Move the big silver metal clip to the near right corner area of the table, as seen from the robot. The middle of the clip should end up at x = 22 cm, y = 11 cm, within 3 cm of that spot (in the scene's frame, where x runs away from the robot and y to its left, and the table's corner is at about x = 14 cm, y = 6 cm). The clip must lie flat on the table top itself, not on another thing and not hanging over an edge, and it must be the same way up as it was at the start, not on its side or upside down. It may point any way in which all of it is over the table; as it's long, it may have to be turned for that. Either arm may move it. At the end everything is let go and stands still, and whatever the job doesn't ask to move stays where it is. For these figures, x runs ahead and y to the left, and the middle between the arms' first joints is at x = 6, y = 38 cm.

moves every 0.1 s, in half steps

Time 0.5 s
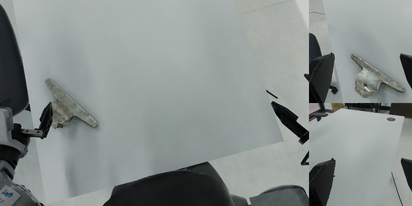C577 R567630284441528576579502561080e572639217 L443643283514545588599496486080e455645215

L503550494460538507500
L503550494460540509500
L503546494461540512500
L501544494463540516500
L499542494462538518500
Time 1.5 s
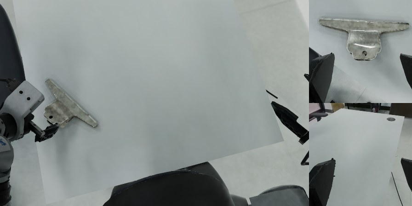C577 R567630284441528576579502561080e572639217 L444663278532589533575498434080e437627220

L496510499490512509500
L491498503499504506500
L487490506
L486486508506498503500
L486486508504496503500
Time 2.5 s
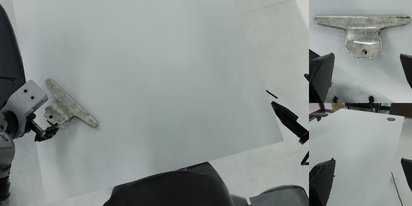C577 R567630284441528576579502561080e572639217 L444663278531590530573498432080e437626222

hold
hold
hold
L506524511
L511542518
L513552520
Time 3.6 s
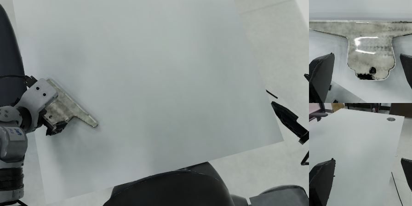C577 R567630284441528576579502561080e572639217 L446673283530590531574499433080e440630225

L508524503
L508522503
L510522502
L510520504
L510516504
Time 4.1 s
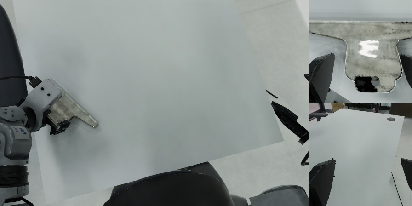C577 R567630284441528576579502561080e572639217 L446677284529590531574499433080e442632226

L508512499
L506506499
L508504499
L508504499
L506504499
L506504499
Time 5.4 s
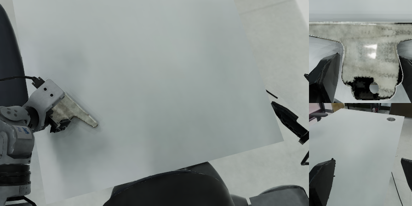C577 R567630284441528576579502561080e572639217 L447678284530591530573498432062e442632226

L500500500500498500460
L500500500500500500460
L500500500500500500460
L500500500500500500460
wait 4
L504480501
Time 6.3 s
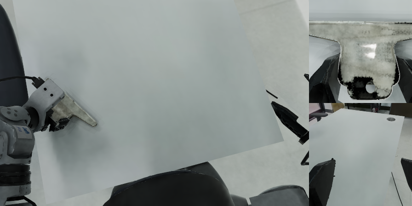C577 R567630284441528576579502561080e572639217 L447678284530591530574498433059e442632227

L506460503500502500490
L529440511500512500490
L548432518500518500490
L579446524498530500490
L595464524498536502490
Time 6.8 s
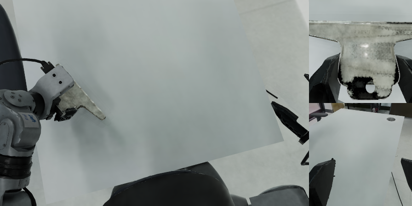C577 R567630284441528576579502561080e572639217 L457666288534590528564499423059e442628232

L610486521496540501490
L613500517496542501490
L611514513498542502490e536494553
L610524511497542504490e540496549
L593538504496534501490
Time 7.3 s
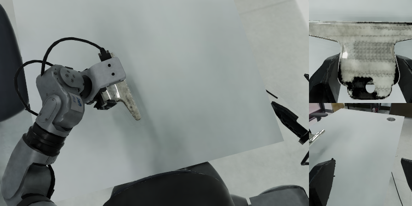C577 R567630284441528576579502561080e572639217 L483666292540590515536499407059e449628244

L575548499498526502490
L538542500500514502490
L522534502500508500490
L504520503
L502510500
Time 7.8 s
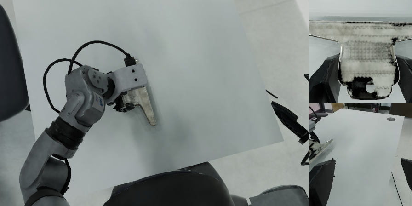C577 R567630284441528576579502561080e572639217 L490674292542590510527498404059e455630247

hold
hold
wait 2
L502506500
L502514500
L500518500
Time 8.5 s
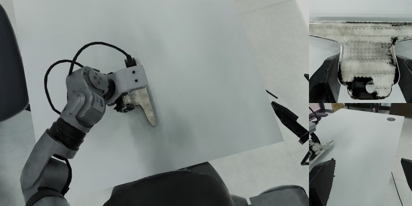C577 R567630284441528576579502561080e572639217 L491675292542590510527498404059e455631246

L500518500
L502510502
L502510500
L502514500
L502510500
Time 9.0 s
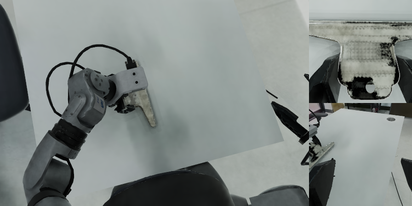C577 R567630284441528576579502561080e572639217 L491678292542590510527498404059e456632246

L502506500
hold
hold
L500502498500500500522
L500502498500500500522
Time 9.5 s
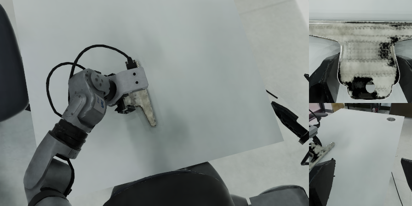C577 R567630284441528576579502561080e572639217 L491678292542590510527498404069e456632246

L500500498500500500518
hold
hold
hold
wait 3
L494484499
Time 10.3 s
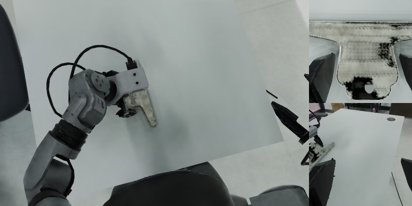C577 R567630284441528576579502561080e572639217 L491678292541590510527499404078e455632245

L490470498
L479444494501492496500
L471426493502488490500
L448414483505474481500
L433412476509464473500
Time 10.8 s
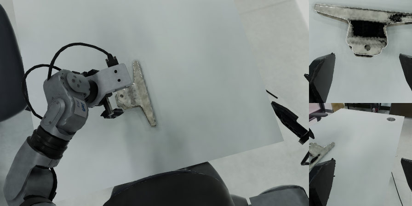C577 R567630284441528576579502561080e572639217 L481667289543589516538498407078e448629241

L421426472513456470500
L421436476518452467500
L418450480521450469500
L413456485527448470500
L423464489526454476500
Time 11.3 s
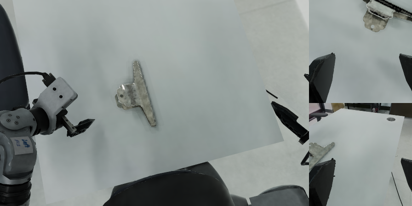C577 R567630284441528576579502561080e572639217 L463659282551575542568494427078e441632222

L430468492525460482500
L450474498520474489500
L464484498514482492500
L482488501509490495500
L490496498503494496500
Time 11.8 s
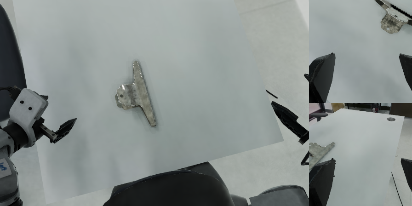C577 R567630284441528576579502561080e572639217 L455655281547567558580497440078e443635214

L496498497
hold
hold
R483510505496492497500
R465518512491484492500
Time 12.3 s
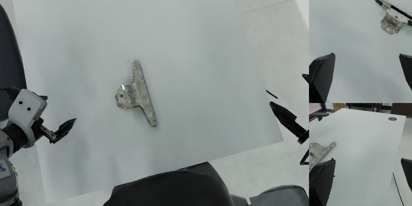C577 R566631284439529574578502563080e573638217 L455655281547566558580496440078e443635213

R439532522486470485500
R420542527483460481500e540478529
R406552529480454476500e545476544
R394556527480448476500
R392558524482448475500
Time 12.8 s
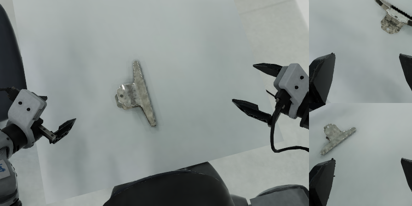C577 R547640290425548546552500585080e580634228 L454655281547566558580496440078e443635213

R399562521483450471500
R402562518483450467500
R404562516486452465500
R405562512488452463500
R407560511492452464500
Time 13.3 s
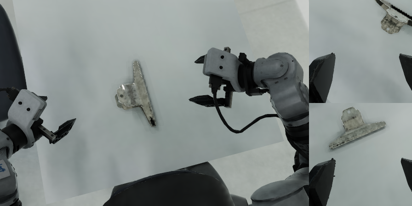C577 R523651295428568511515500599080e578630252 L454655281547566558580496440078e443635213

R411560509496450463500
R413558510498450461500
R422550505502456466500
R436542505503462470500
R458528507505474481500
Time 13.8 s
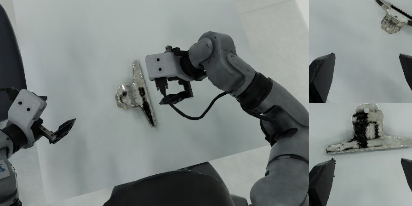C577 R505662295446583487480502598080e563627269 L454655281547566558580496440078e443635213

R470514511506482487500
R484502509507492493500
R488492510506496499500
R492486511506498501500
R492484513506498503500
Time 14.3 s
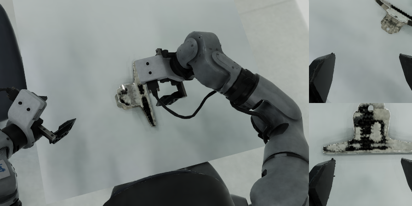C577 R503665295451586484475503597080e559626271 L454655281547566558580496440078e443635213

R492484513506500503500
R490484512506500503500
R492486511
R495490507
R499496504
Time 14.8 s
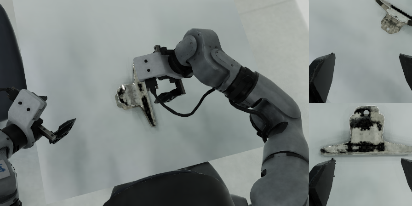C577 R502663296450586486475501597080e558625272 L454655281547566558580496440078e443635213

hold
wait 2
R488504498
R479508494
R473512493
R473514491
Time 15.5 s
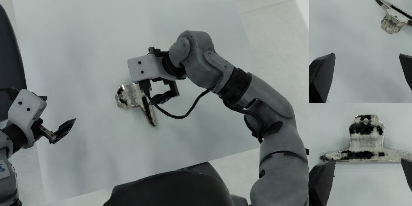C577 R498664295450585486474501597080e556626272 L454655281547566558580496440078e443635213

R475514494
R479518494
R483522495
R485524495
R487522496
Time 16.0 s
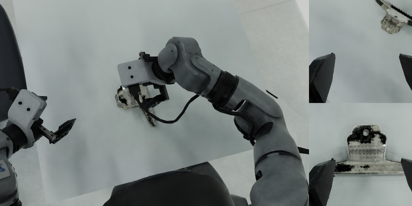C577 R494668294450586486475501597080e552628272 L454655281547566558580496440078e443635213

R487520496
R489520494
R491516494
R493516495
R495518495
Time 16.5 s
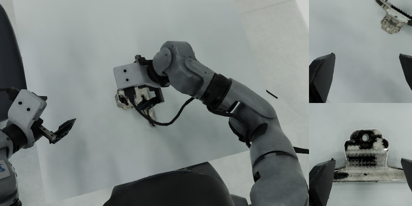C577 R491671294450586487475501597080e549629271 L454655281547566558580496440078e443635213

R495518495
R495518493
R495516493
R495516493
R497516493
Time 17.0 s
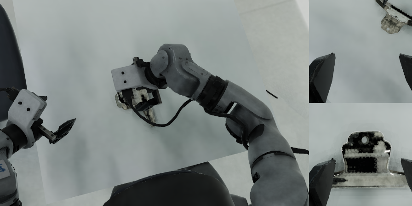C577 R490673294450586487475501597080e548630271 L454655281547566558580496440078e443635213

R497516493
R497516493
R495516493
R495516493
R495516493
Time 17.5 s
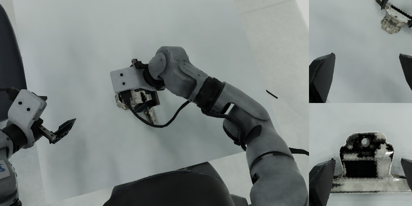C577 R489675294450586487475501597080e547630270 L454655281547566558580496440078e443635213

R495516491
R497512491
R499510492
R499506494
R499506494
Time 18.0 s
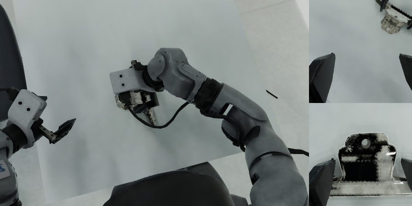C577 R489677293450586487476501597080e546631270 L454655281547566558580496440078e443635213

R499506494
R499504494
R501504496
R501502496
hold
